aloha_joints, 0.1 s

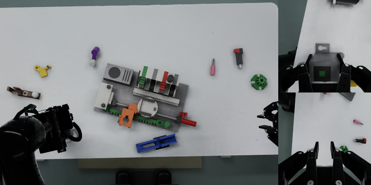R joints 122 -75 -61 98 29 9 -42, 310 -363 184, 22 26 -94, 95 15 26, 31. L joints -102 15 66 -92 -93 29 13, 287 314 55, -7 25 -97, 97 26 0, 55. Camera 186 27 1243, 21 0 -98, -1 -100 0
[-1.778, 0.262, 1.145, -1.603, -1.624, 0.507, 0.221, 0.62, 2.132, -1.309, -1.062, 1.706, 0.502, 0.158, -0.733, 0.35]

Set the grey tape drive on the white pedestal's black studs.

[-1.779, 0.261, 1.147, -1.603, -1.624, 0.504, 0.222, 0.17, 2.132, -1.309, -1.062, 1.706, 0.502, 0.158, -0.733, 0.35]
